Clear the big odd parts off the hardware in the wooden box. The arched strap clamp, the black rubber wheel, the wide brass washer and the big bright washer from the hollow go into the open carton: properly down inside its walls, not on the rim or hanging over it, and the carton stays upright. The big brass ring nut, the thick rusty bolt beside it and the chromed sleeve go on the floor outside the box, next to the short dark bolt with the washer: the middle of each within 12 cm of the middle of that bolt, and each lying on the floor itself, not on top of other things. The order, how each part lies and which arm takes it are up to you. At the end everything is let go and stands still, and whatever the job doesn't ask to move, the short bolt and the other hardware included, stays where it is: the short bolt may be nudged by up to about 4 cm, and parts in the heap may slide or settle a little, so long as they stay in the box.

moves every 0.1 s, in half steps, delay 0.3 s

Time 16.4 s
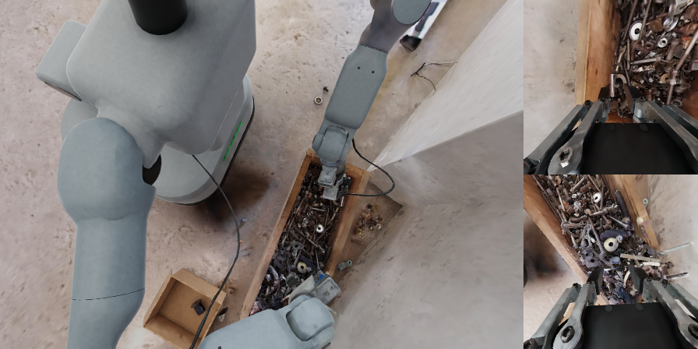C580 R538716209505600502571498429047e462588190 L577740273530586460411541522024e575616370

R495522489 L507516497
R496510497 L499506498
L496502497
L496502497
L495500498
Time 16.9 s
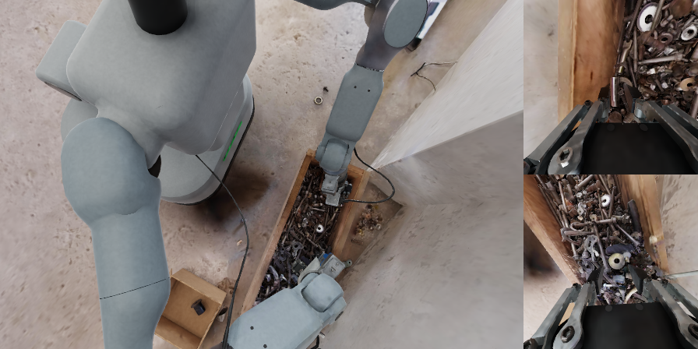C580 R540724213502600500575499433047e475588193 L581747270531586460411541521024e573619364

L495500498
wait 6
R500504500 L502502499
R502508499 L503506496499498498500
R503512501 L505508496
R503508501e527480510 L501508497498498501500
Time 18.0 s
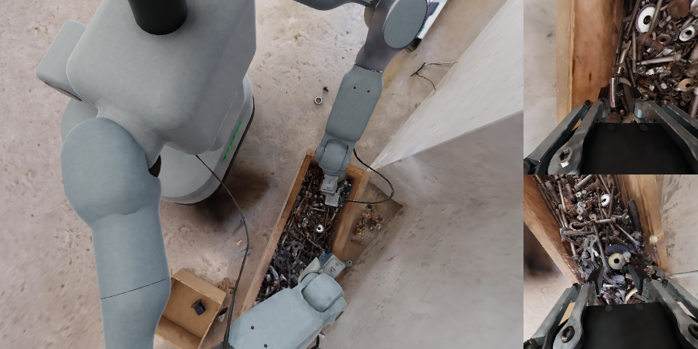C580 R540724213502600500575499433047e476588193 L580747270531586460412541522024e573619363

R504506500499498498500e532474512 L505506496
R503506492 L505506496498496501500e499500487
R500510496 L505506496e498500486
R501506497e522486510 L503504496
R502508499e528482513 L508506498
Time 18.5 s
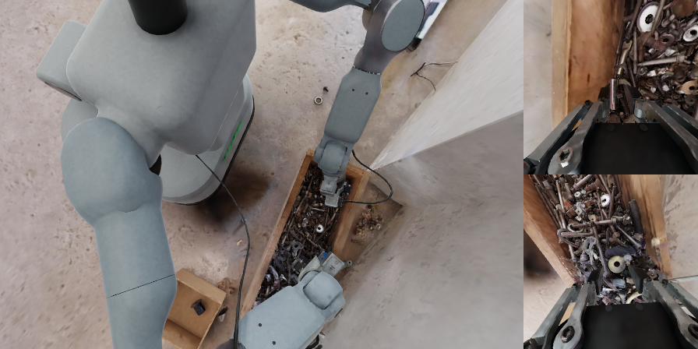C580 R541727213502600500575498434047e480586195 L581749269532586460411542519024e573621362

R501506493 L505508496
R500508496 L503510496500498500500
R501506497 L502508499
R500508500e526486514 L504508498
R502508499e533482518 L506508495
